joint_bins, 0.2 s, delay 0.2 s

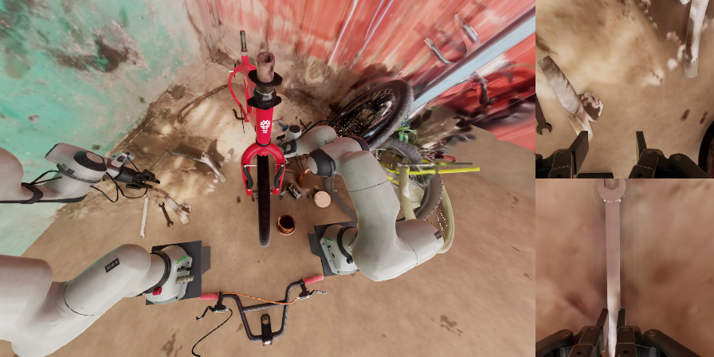R joints 14 81 -3 -76 8 156 -11, 625 -270 20, 0 0 -100, 30 -95 0, 12. L joints 38 25 -11 -136 -20 140 25, 392 534 281, -13 -41 -90, 36 -87 34, 51. Camera 102 -11 1106, 30 -9 -95, -12 -99 6

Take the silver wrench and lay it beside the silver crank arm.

118 96 135 105 130 120 121 1 129 123 121 141 113 100 131 145
